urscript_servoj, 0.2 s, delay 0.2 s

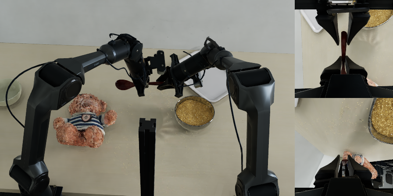R joints 18 118 -85 54 56 63, 403 -40 118, 7 70 -71, -97 -12 -22, 22. L joints -35 117 -96 0 55 49, 392 19 127, 26 -18 -95, -96 -12 -24, 9. Camera -410 -42 952, 66 4 -75, 6 -100 0
servoj([0.3179, 2.0564, -1.4772, 0.9505, 0.9719, 1.0909]) # right
rq_move(199) # right
servoj([-0.6146, 2.0425, -1.6701, 0.0072, 0.9539, 0.8568]) # left
rq_move(231) # left

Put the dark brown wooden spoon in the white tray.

servoj([0.3198, 2.0565, -1.4781, 0.9505, 0.9722, 1.0909]) # right
rq_move(233) # right
servoj([-0.6128, 2.0425, -1.6718, 0.0128, 0.9506, 0.8523]) # left
rq_move(243) # left
